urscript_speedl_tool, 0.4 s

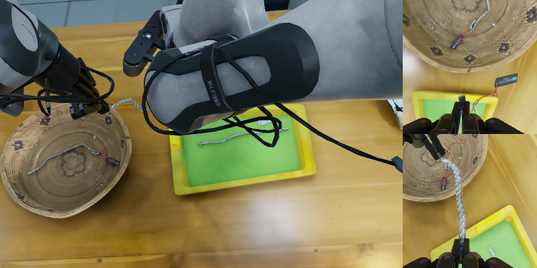R -95 647 448, -33 94 11, 41 3 91, 7. L -230 652 466, 32 94 9, -21 -2 98, 7. Camera 848, -5 85 52, 100 6 0

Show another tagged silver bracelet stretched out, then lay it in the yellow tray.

speedl(in_tool([-0.198, 0.086, -0.074, 0.18, -0.01, -0.54]), a=5) # right
rq_move(254) # right
speedl(in_tool([-0.190, -0.070, 0.059, 0.08, 0.00, 0.20]), a=5) # left
rq_move(255) # left
